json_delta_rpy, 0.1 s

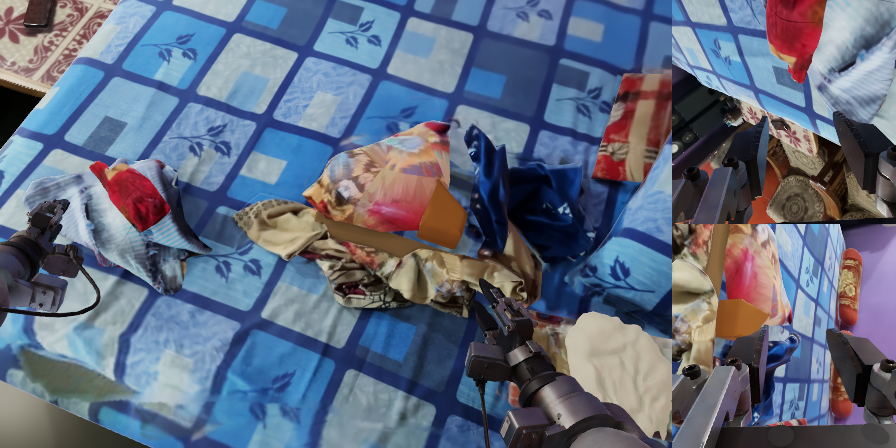R 465 -42 319, 73 49 -47, 48 11 87, 41. L 392 652 265, 69 35 -64, -72 21 -67, 42. Camera 147 72 1076, 42 15 -89, 33 -94 0

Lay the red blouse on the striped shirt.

{"right": {"grip": 0.42}, "left": {"position": {"x": -5.1, "y": 0.2, "z": 4.4}, "rotation": {"roll": -0.2, "pitch": 0.2, "yaw": -0.2}}}
